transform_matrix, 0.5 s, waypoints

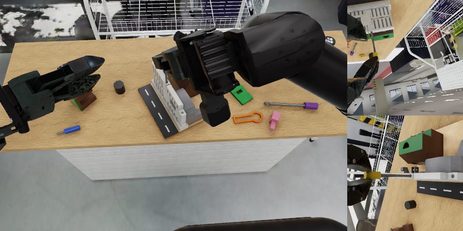R 542 51 335, 64 29 -71, -42 91 -2, 13. L 480 192 377, 58 -77 -26, -7 -37 93, 60. Camera 136 55 827, 45 -2 -89, -5 -100 0
right matrix: -0.639 -0.421 0.643 0.542 -0.310 0.907 0.285 0.051 -0.704 -0.017 -0.710 0.335; gripper: 0.013
left matrix: 0.813 -0.069 0.578 0.480 0.518 -0.366 -0.773 0.192 0.265 0.928 -0.262 0.377; gripper: 0.060

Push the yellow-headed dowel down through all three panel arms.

right matrix: -0.642 -0.423 0.640 0.541 -0.312 0.906 0.286 0.050 -0.700 -0.016 -0.713 0.318; gripper: 0.000
left matrix: 0.813 -0.068 0.578 0.480 0.518 -0.367 -0.772 0.192 0.265 0.928 -0.263 0.377; gripper: 0.061
